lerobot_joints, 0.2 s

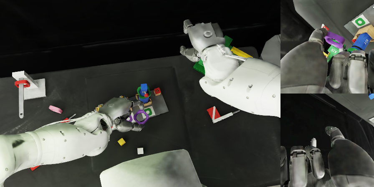R joints 156 -23 -75 108 -42 -30 -31, 564 -196 314, 44 6 -90, -84 36 -40, 39, tips -55 -70 201, -51 -118 200, -27 -76 100, -7 -79 93, 14 -82 84. L joints 123 -27 -57 110 -38 -31 0, 383 -13 142, -19 -57 -80, 98 -16 -12, 51, tips -51 66 198, -50 129 198, -26 77 98, -6 78 94, 16 80 88. Camera 170 25 1028, 32 -6 -94, -18 -98 0
{"right_j1.pos": 156.2, "right_j2.pos": -23.2, "right_j3.pos": -74.5, "right_j4.pos": 107.7, "right_j5.pos": -41.6, "right_j6.pos": -29.9, "right_j7.pos": -30.5, "right_grip.pos": 41, "right_thumb_x.pos": -54.7, "right_thumb_y.pos": -70.4, "right_thumb_z.pos": 200.5, "right_index_x.pos": -51.4, "right_index_y.pos": -118.1, "right_index_z.pos": 199.8, "right_middle_x.pos": -27.4, "right_middle_y.pos": -76.0, "right_middle_z.pos": 99.8, "right_ring_x.pos": -7.0, "right_ring_y.pos": -78.7, "right_ring_z.pos": 92.6, "right_little_x.pos": 13.8, "right_little_y.pos": -82.0, "right_little_z.pos": 84.5, "left_j1.pos": 123.2, "left_j2.pos": -27.5, "left_j3.pos": -57.5, "left_j4.pos": 110.4, "left_j5.pos": -38.3, "left_j6.pos": -30.6, "left_j7.pos": -0.3, "left_grip.pos": 52, "left_thumb_x.pos": -51.1, "left_thumb_y.pos": 65.7, "left_thumb_z.pos": 197.8, "left_index_x.pos": -50.4, "left_index_y.pos": 128.5, "left_index_z.pos": 198.5, "left_middle_x.pos": -25.8, "left_middle_y.pos": 77.2, "left_middle_z.pos": 98.4, "left_ring_x.pos": -5.5, "left_ring_y.pos": 78.3, "left_ring_z.pos": 94.0, "left_little_x.pos": 15.9, "left_little_y.pos": 80.5, "left_little_z.pos": 88.2}

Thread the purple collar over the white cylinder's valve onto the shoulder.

{"right_j1.pos": 156.2, "right_j2.pos": -23.2, "right_j3.pos": -74.5, "right_j4.pos": 107.7, "right_j5.pos": -41.6, "right_j6.pos": -29.9, "right_j7.pos": -30.5, "right_grip.pos": 44, "right_thumb_x.pos": -54.7, "right_thumb_y.pos": -70.5, "right_thumb_z.pos": 200.5, "right_index_x.pos": -51.2, "right_index_y.pos": -117.7, "right_index_z.pos": 199.7, "right_middle_x.pos": -27.4, "right_middle_y.pos": -76.1, "right_middle_z.pos": 99.8, "right_ring_x.pos": -7.0, "right_ring_y.pos": -78.7, "right_ring_z.pos": 92.6, "right_little_x.pos": 13.9, "right_little_y.pos": -81.9, "right_little_z.pos": 84.6, "left_j1.pos": 126.0, "left_j2.pos": -21.9, "left_j3.pos": -60.8, "left_j4.pos": 109.1, "left_j5.pos": -50.2, "left_j6.pos": -30.8, "left_j7.pos": -2.2, "left_grip.pos": 6, "left_thumb_x.pos": -51.1, "left_thumb_y.pos": 65.6, "left_thumb_z.pos": 197.8, "left_index_x.pos": -50.4, "left_index_y.pos": 128.6, "left_index_z.pos": 198.5, "left_middle_x.pos": -25.8, "left_middle_y.pos": 77.2, "left_middle_z.pos": 98.5, "left_ring_x.pos": -5.5, "left_ring_y.pos": 78.3, "left_ring_z.pos": 94.0, "left_little_x.pos": 15.9, "left_little_y.pos": 80.4, "left_little_z.pos": 88.2}
